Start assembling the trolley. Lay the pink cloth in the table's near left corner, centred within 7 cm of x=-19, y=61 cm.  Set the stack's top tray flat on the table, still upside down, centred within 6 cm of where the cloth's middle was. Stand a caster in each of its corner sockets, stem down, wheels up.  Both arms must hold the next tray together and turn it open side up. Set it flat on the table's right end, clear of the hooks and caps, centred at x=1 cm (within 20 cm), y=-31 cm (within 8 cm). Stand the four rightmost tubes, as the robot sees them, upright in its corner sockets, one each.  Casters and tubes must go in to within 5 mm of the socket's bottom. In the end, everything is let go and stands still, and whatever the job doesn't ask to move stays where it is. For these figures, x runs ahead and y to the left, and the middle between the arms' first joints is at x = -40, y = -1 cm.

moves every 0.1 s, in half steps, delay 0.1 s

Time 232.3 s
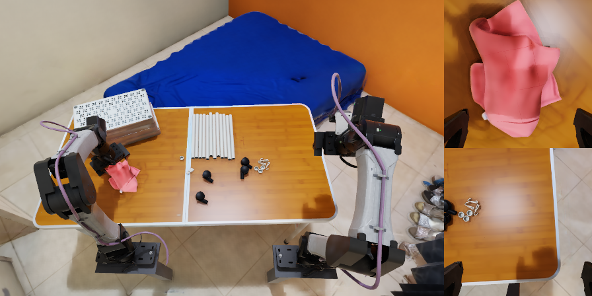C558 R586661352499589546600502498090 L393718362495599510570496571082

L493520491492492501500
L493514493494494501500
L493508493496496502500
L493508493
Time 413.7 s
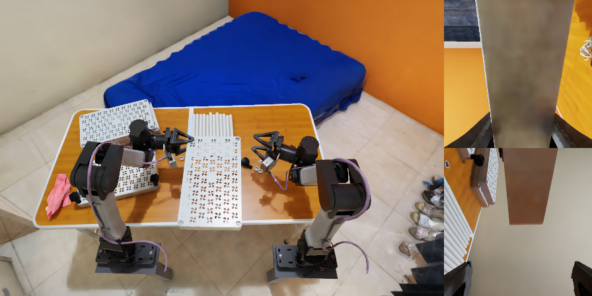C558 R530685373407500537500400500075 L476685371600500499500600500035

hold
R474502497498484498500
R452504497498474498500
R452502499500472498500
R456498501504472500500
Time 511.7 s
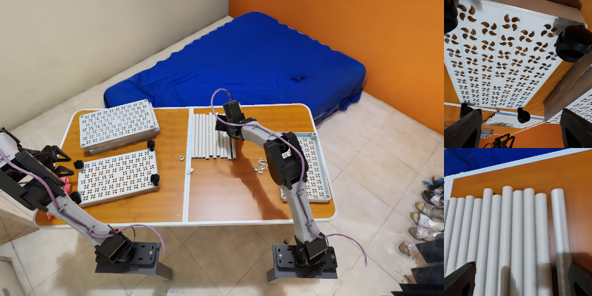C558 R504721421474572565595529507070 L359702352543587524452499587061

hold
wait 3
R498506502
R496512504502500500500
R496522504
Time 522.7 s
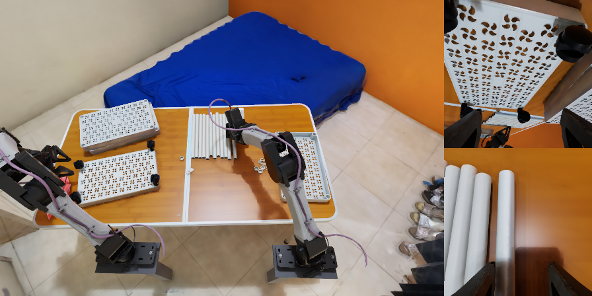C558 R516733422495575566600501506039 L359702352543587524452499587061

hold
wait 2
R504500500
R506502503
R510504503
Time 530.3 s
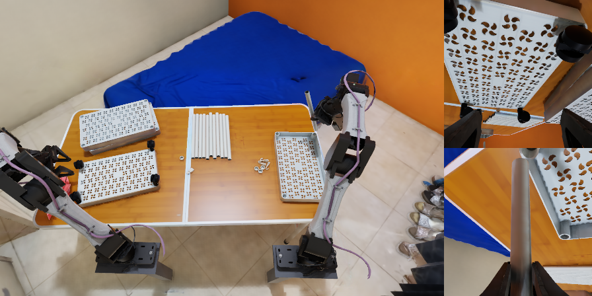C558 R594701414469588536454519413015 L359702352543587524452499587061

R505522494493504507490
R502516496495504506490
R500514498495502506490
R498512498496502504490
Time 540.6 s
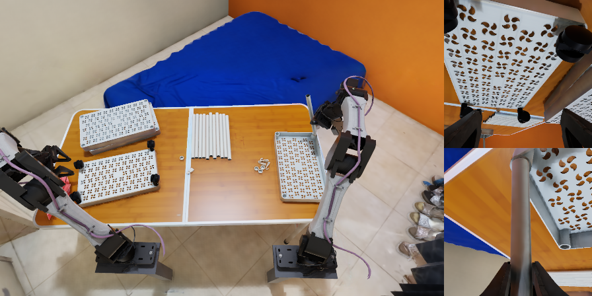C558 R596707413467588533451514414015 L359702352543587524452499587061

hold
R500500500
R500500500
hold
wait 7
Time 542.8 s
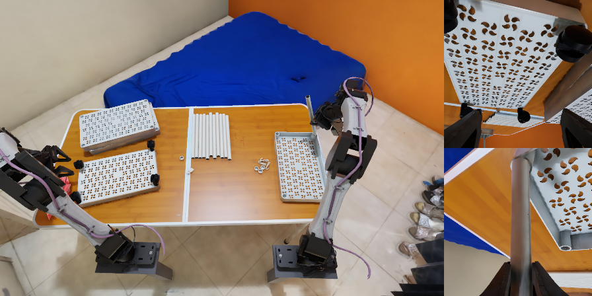C558 R596707413468588535452516414015 L359702352543587524452499587061

R496510498
R496510498
R498510498
R498510498
R496510498
R498508498
R498508498
R496508498
R496508498
R498508498
R498508498
R498508500
R498506500
R498506500
R498506500
R498506500
R498506500
R500506500
R500506500
R500506500
R500506500
R500506500
R500504500
R494512499500500504490
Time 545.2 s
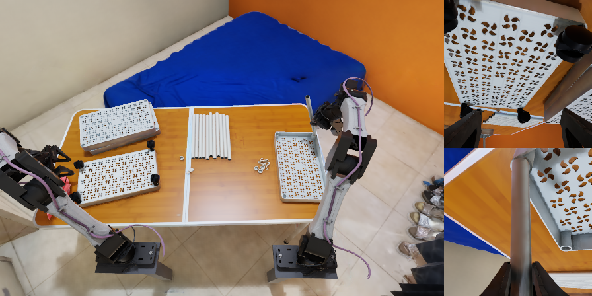C558 R595707413468588535451516414015 L359702352543587524452499587061

R486516499502498504490
R489512493502496516490
R491508487501496528490
R499506488502496542490
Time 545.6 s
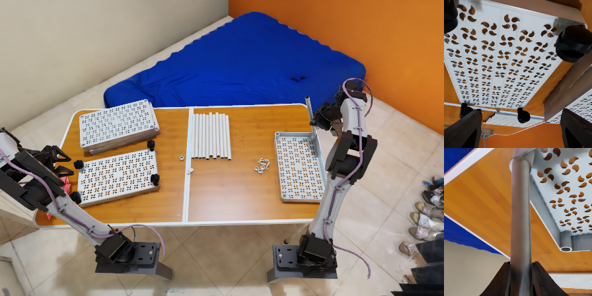C558 R595707413467587536451516415015 L359702352543587524452499587061

R505504486501494548490
R509504487503494553490
R514504485503494553490
R514508485501496546490
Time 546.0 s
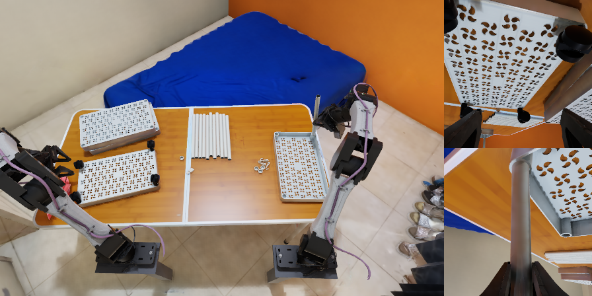C558 R599707413451578539448509415015 L359702352543587524452499587061

R513508487500496538490
R511506489501496530490
R505498488502496520490
R505492492503498514490
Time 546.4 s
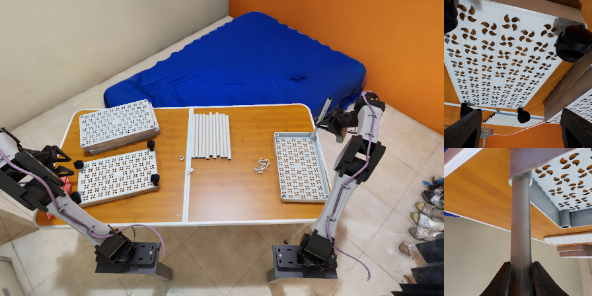C558 R603709412438568539447501415015 L359702352543587524452499587061

R507494495501500508490
R508496499501500506490
R508498499
R508498501504500502490
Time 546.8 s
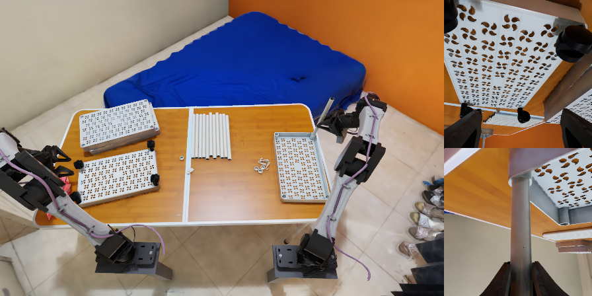C558 R603709412436566539448499415015 L359702352543587524452499587061

R506502499
R506506499
R506506499
R506506499
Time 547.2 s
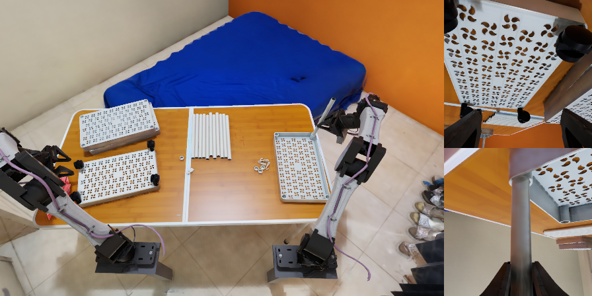C558 R604709412435564540447499415015 L359702352543587524452499587061

R504506498
R504506498
R504506498
R504506498
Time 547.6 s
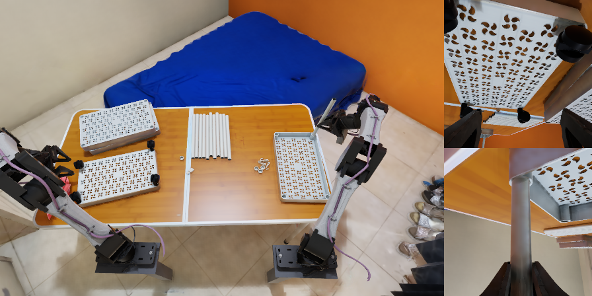C558 R604709412434564540447499415015 L359702352543587524452499587061

R504506498
R504506498
R504504498500498496524
R504502498500498496524
R506500497500498496520
R506494497
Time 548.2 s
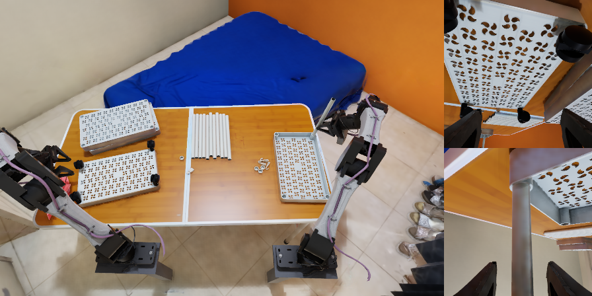C558 R604711412435565539447499415037 L359702352543587524452499587061

R519486488
R532480477
R547476457
R556474439
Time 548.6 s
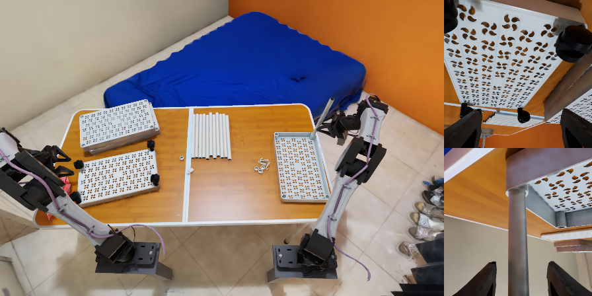C558 R605711410435566538449498414038 L359702352543587524452499587061

R540476448509496491500
R514464465518488480500
R495446489529480469500
R485438511536476461500
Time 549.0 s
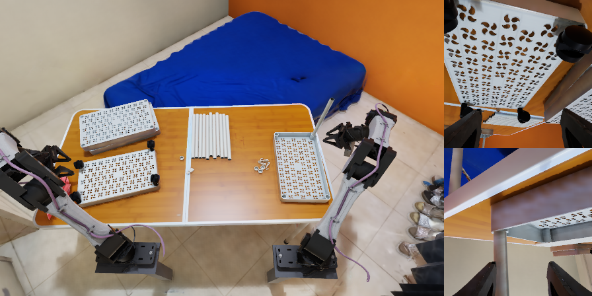C558 R611717400435568534449494414038 L359702352543587524452499587061

R469444505536470459500
R455456491533468457500
R447460485531464457500
R447458491533462455500
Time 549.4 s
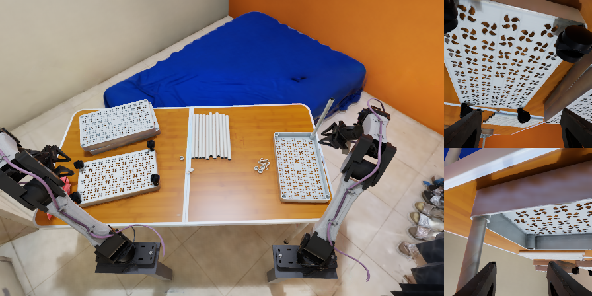C558 R605715398440574532460507409038 L359702352543587524452499587061

R452456501535460455500
R451460503535460457500
R449464507534460459500
R449466511532460461500
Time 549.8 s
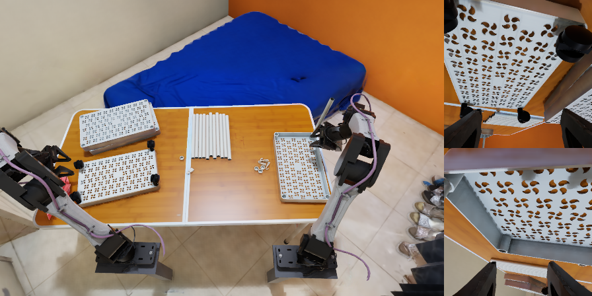C558 R594715393448581526482520404038 L359702352543587524452499587061

R446464515534458463500
R446462519534458463500
R444462520534458465500
R445462523536458465500
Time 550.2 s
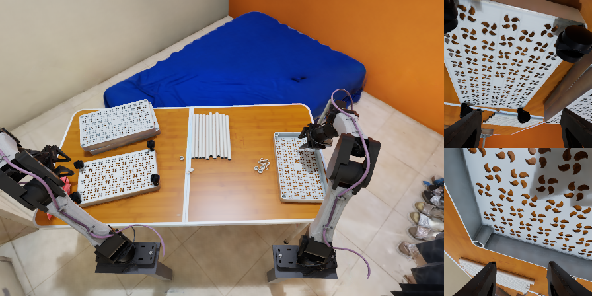C558 R581717392457588522510529405038 L359702352543587524452499587061

R443462526536456465500
R443462526536456467500
R441462530537456468500
R441460530537458470500
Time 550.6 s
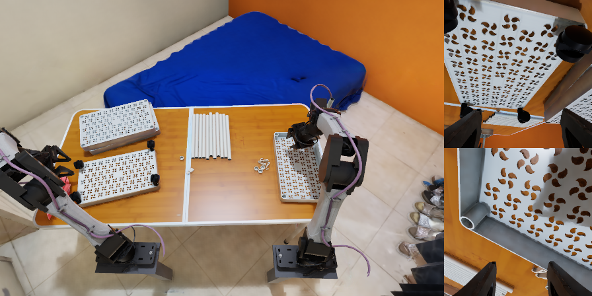C558 R570718393465591521536533413038 L359702352543587524452499587061

R438460532539458470500
R436458536539458470500
R436456540541458470500
R433456541541458472500
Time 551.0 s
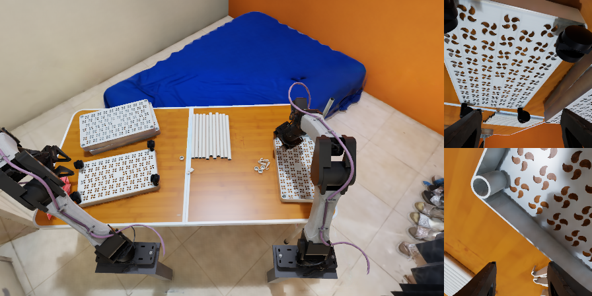C558 R558720394473594523560535428038 L359702352543587524452499587061

R433456543541458472500
R433456543543458472500
R431458547543460472500
R431462549543460472500
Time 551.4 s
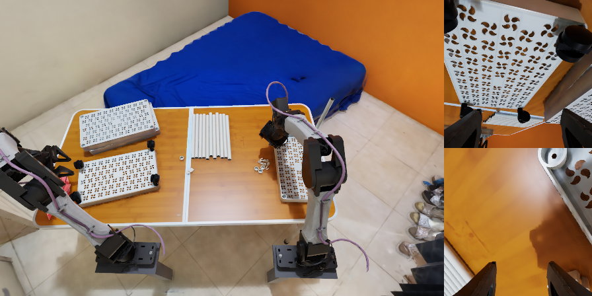C558 R546719396479594529579533448038 L359702352543587524452499587061

R430464553543462472500
R430468557543462472500
R429474563543464470500
R426474571543466470500
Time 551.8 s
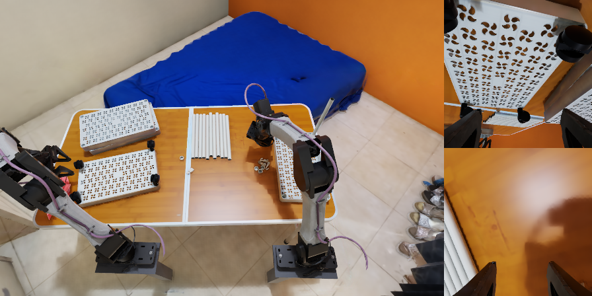C558 R535719399485591538592527471038 L359702352543587524452499587061

R425468581545468470500
R427462589547470469500
R432456594549474471500
R440456592547478475500
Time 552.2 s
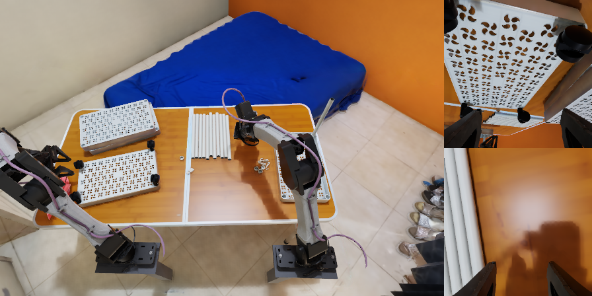C558 R523722406492587548599514491038 L359702352543587524452499587061

R451454583542484480500
R465466569533488487500
R472476555527492493500
R477482544522496496500
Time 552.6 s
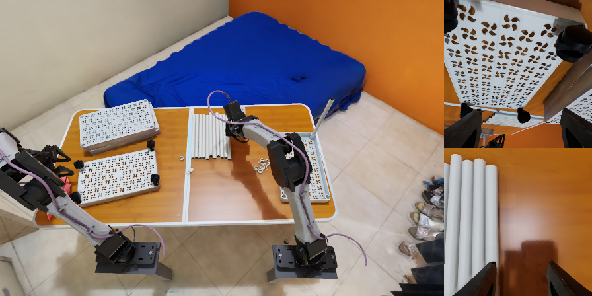C558 R516723414496581558600503502038 L359702352543587524452499587061

R476484540520496500500
R476478536520496502500
R474472538520496504500
R474470538520498504500
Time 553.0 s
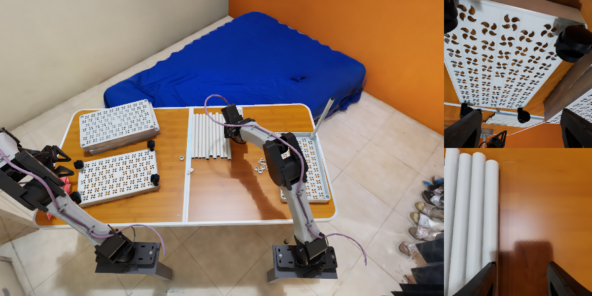C558 R515727415498580559600499505038 L359702352543587524452499587061

R474472536518498504500
R474474534518498504500
R479470532516498506500
R483466532516498506500
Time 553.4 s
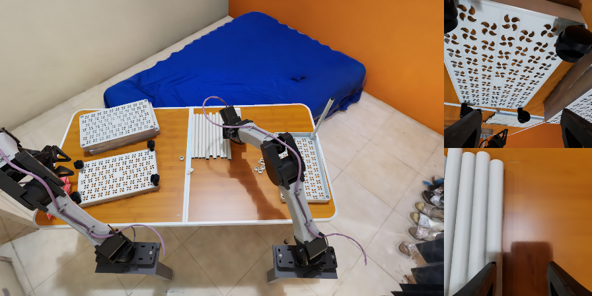C558 R514728416498580560600498505038 L359702352543587524452499587061

R485460533517500506500
R485460531516500506500
R485460531516500506500
R485460529515500508500
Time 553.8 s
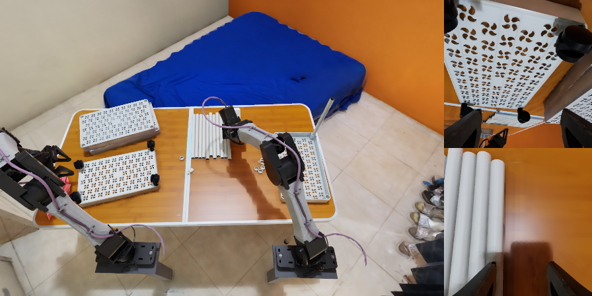C558 R513729417498579561600498506038 L359702352543587524452499587061

R487466525514500505500
R492478515510500503500
R495486508
R496490504
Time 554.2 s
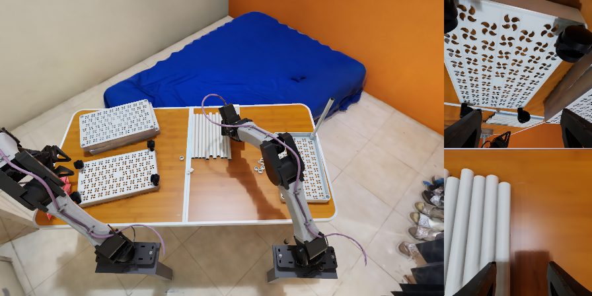C558 R512725420497576565600499505038 L359702352543587524452499587061

R498494500
R498496500
R500496500
R500496500
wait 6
R496506502500498502500
R491514505
R491522505
R492530503
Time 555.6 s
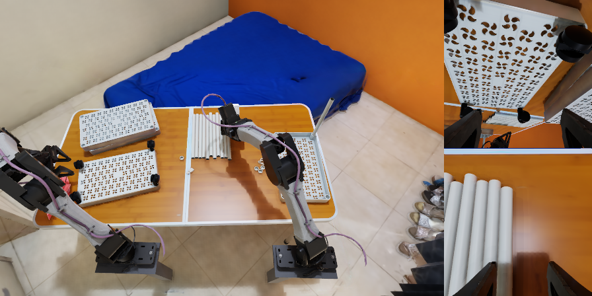C558 R511725421497575566600500506038 L359703352543587524452499587061

R494542499
R496550496
R499548494
R499548492
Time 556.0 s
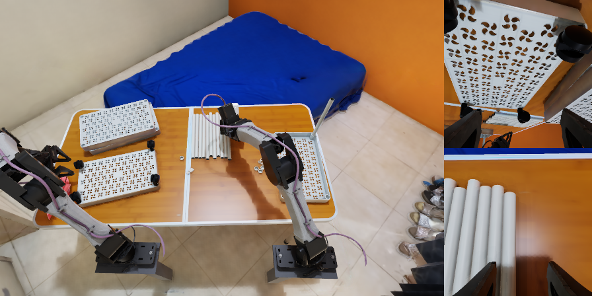C558 R510725422495573568600501506038 L359703352543587524452499587061

R501552490494498497500
R501554488494498497500
R504558484492498497500
R506556484490498497500
